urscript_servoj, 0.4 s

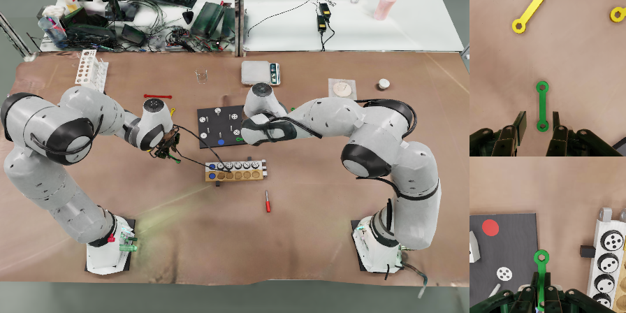R joints 65 29 -16 -112 20 146 122, 402 -15 83, 4 12 -99, -99 -10 -5, 9. L joints -44 5 10 -154 -1 159 -88, 345 312 52, 1 0 -100, 83 -56 1, 35. Camera -300 28 1286, 45 0 -89, 0 -100 0
servoj([1.1424, 0.5135, -0.2823, -1.9477, 0.3413, 2.5452, 2.1253]) # right
rq_move(229) # right
servoj([-0.7691, 0.0937, 0.1805, -2.6959, -0.0224, 2.7716, -1.5297]) # left
rq_move(154) # left

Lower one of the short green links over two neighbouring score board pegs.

servoj([1.1823, 0.7003, -0.3293, -1.6111, 0.3576, 2.4061, 2.4661]) # right
rq_move(254) # right
rq_move(152) # left
